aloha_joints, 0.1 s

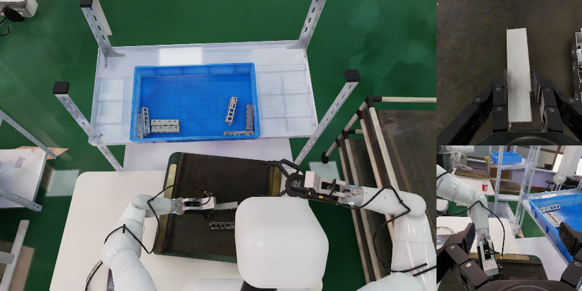R joints 66 -33 -24 74 -37 -82 6, 392 -64 539, 22 97 -9, 96 -20 18, 99. L joints -62 59 51 -37 68 63 24, 435 51 81, 19 -73 -65, -98 -10 -16, 30. Camera 59 58 1363, 48 1 -88, 1 -100 -1
[-1.089, 1.036, 0.884, -0.649, 1.180, 1.106, 0.415, 0.30, 1.152, -0.568, -0.426, 1.295, -0.642, -1.428, 0.101, 1.00]

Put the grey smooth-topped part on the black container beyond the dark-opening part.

[-1.093, 1.059, 0.879, -0.589, 1.174, 1.123, 0.462, 0.00, 1.152, -0.568, -0.426, 1.295, -0.642, -1.428, 0.101, 1.00]
